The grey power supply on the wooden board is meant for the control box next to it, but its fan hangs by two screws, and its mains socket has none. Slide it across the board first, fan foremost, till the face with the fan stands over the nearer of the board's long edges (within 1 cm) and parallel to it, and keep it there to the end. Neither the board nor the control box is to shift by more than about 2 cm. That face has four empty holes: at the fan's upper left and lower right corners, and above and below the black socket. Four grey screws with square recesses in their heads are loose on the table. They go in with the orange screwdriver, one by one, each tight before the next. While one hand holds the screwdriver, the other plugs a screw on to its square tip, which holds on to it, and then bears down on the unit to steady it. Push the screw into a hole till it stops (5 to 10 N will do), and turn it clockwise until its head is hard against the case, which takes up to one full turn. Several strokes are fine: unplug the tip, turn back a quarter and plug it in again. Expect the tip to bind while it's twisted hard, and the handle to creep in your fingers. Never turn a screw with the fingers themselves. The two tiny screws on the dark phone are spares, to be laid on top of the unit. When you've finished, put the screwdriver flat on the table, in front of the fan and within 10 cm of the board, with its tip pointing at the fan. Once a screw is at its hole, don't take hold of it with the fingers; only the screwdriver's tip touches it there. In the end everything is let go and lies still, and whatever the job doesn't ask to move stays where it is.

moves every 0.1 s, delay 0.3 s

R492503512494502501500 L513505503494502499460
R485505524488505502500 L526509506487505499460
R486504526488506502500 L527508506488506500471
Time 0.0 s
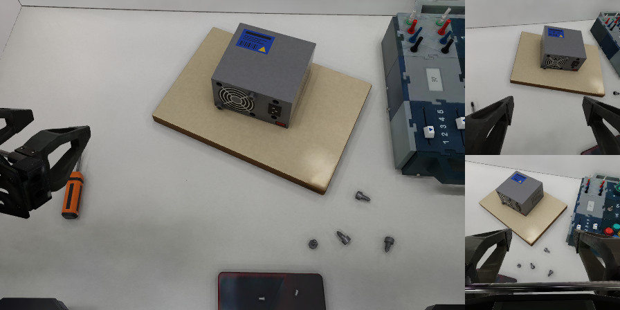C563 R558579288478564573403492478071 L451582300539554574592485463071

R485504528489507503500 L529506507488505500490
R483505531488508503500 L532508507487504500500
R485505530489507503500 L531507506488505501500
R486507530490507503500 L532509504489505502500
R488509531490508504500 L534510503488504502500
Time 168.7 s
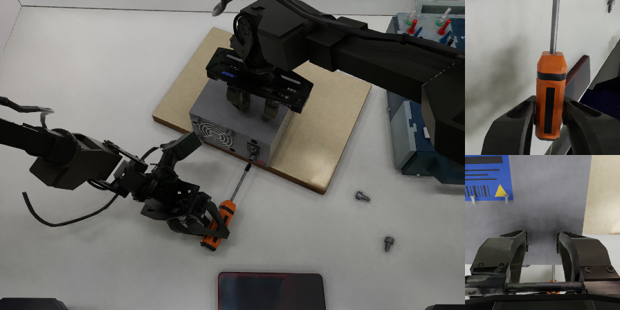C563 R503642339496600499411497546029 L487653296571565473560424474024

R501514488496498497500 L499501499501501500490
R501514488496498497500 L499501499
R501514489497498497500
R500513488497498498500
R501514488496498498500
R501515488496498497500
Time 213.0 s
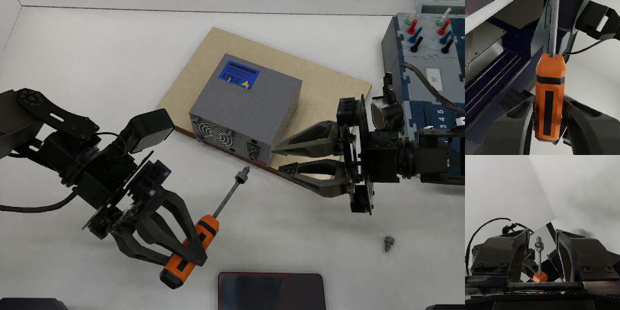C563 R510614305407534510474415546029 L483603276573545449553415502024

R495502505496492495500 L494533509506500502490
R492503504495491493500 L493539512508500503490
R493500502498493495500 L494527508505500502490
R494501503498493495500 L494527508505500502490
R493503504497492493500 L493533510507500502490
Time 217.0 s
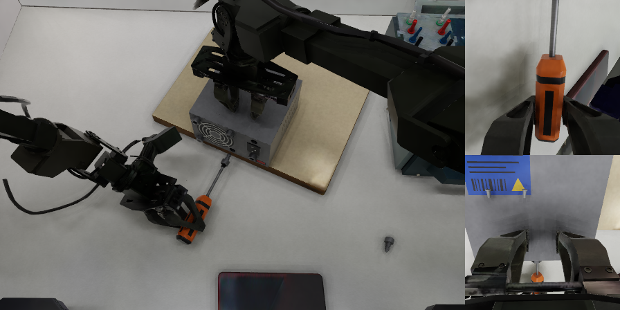C563 R498642340500600493410503544029 L477657300567568471562427472024

R498497504
R498497504
R497497504
R498498503
R498496504
R497497504
R497497503
R498497504
R497502504 L501501501
R498506504 L501503502
R498507503 L501503502
R498509501 L501503502
R498510499 L501503501
R498513498 L501503501
R499513496 L501503500
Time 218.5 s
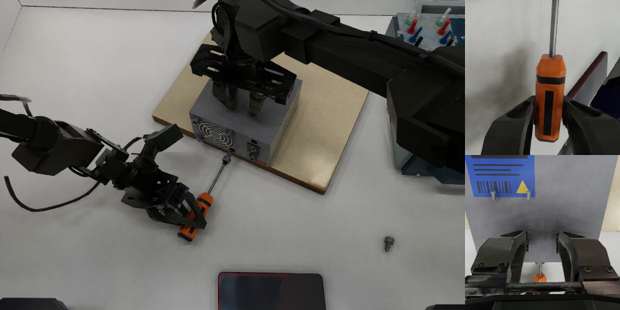C563 R498642341498600494410501544029 L477656301567568472562427471024

R499514493 L501504501
R498513491 L502503502
R498513490 L501503502
R499513491 L501502501
R499513492 L501502501
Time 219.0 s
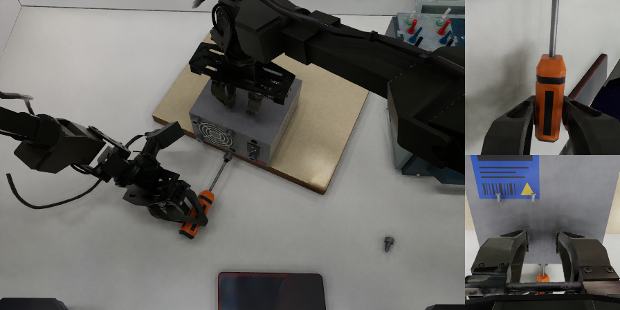C563 R497642341497600497410499544028 L478656302567569472562427471024

R498513491 L500503500
R499513491 L500503500
R499513491 L500503500
R499513491 L500502500
R499513491 L500502500
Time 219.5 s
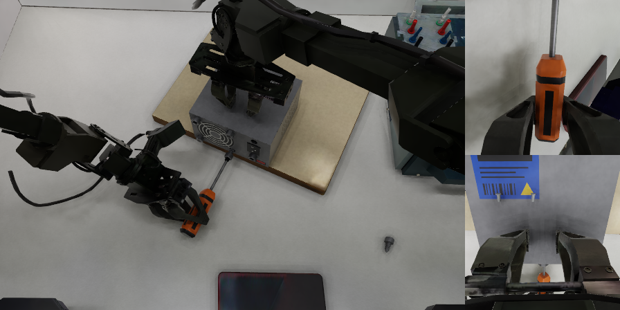C563 R497642341497600497411498545028 L478656302567569472562427471024

R499513491 L500502500
R499513491 L500502499
R499513491 L500503499
R499513491 L500502500
R499513491
R499513491
R499513491
R499513491
R498513491
R499513491
R499513491
R499513491
R499513491
R499513491
R499513491 L500499502501500499490
R499513491 L501498504
R498513491 L502499506
R499513491 L502499506
R499513491 L501499505
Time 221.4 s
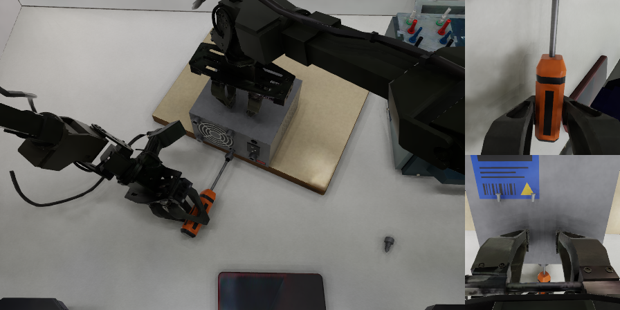C563 R497642341497600497411498545028 L478657303567568471562427472024

R499513491 L501499505
R499513491 L501500505504499507490
R499513491 L501500506508499514490
R499513491 L502499506511499519490
R499513491 L500498504512499520490
